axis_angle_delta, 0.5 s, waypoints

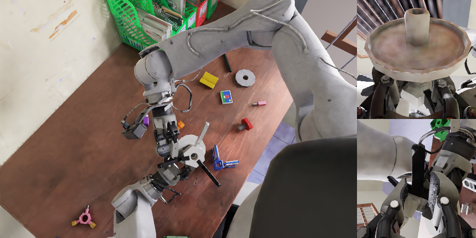R 299 -146 247, -48 77 -41, 63 -3 -78, 30. L 247 -186 188, -51 -83 22, 84 -41 36, 28. Camera 229 -14 903, 12 -34 -93, -94 -34 0

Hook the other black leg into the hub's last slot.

right position: 2.1 -3.1 1.6; rotation: -0.02 -0.30 -0.96 0.8; gripper: 3.0
left position: 0.0 0.0 0.0; gripper: 0.0
